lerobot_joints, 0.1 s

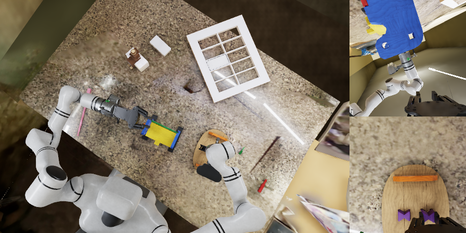R joints 59 71 -127 -84 -95 -90 46, 340 -206 35, -1 0 -100, -9 100 0, 25. L joints -14 -94 88 77 42 83 109, 317 70 252, 14 -98 14, 93 18 33, 30. Camera 292 -54 1163, 10 5 -99, 48 -88 1
{"right_j1.pos": 59.4, "right_j2.pos": 71.5, "right_j3.pos": -126.8, "right_j4.pos": -84.3, "right_j5.pos": -95.0, "right_j6.pos": -90.1, "right_j7.pos": 45.6, "right_grip.pos": 40, "left_j1.pos": -14.3, "left_j2.pos": -94.2, "left_j3.pos": 87.7, "left_j4.pos": 77.1, "left_j5.pos": 41.5, "left_j6.pos": 82.7, "left_j7.pos": 108.7, "left_grip.pos": 49}

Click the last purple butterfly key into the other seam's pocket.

{"right_j1.pos": 59.2, "right_j2.pos": 71.7, "right_j3.pos": -127.0, "right_j4.pos": -84.2, "right_j5.pos": -95.2, "right_j6.pos": -89.9, "right_j7.pos": 45.6, "right_grip.pos": 0, "left_j1.pos": -14.3, "left_j2.pos": -94.2, "left_j3.pos": 87.7, "left_j4.pos": 77.1, "left_j5.pos": 41.5, "left_j6.pos": 82.7, "left_j7.pos": 108.7, "left_grip.pos": 50}
